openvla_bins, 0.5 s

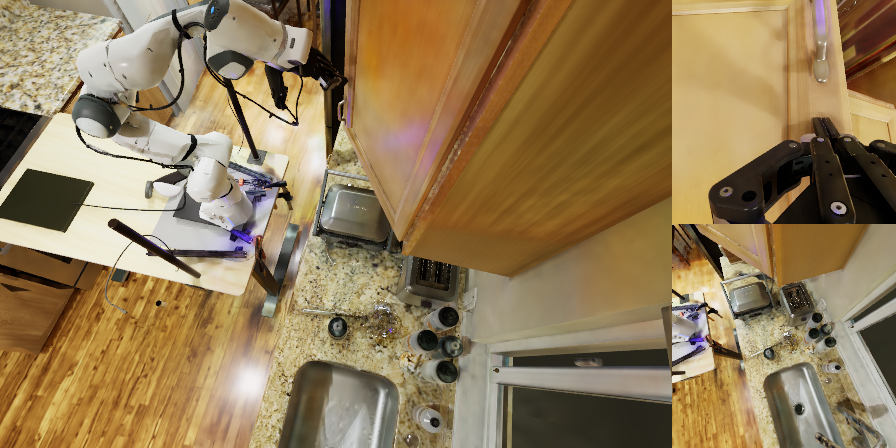R 15 -373 858, 71 7 70, -29 -88 39, 0. Camera 1355, 0 -40 -92

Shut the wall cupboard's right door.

171 117 133 128 132 133 0
